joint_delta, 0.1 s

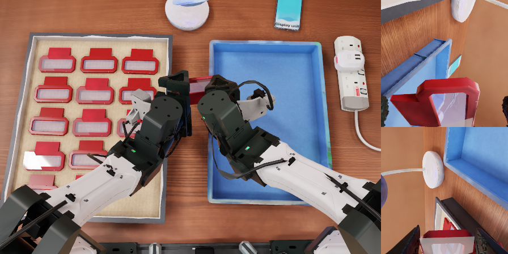R joints 43 91 45 9 29 110, 361 -34 140, 84 11 -52, -52 -7 -85, 45. L joints -37 87 34 24 -12 -108, 354 36 131, 81 -34 -48, 51 2 86, 91. Camera 35 22 888, 30 0 -95, -1 -100 -1

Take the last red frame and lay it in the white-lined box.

R500494505497486504486 L497514514501494490501
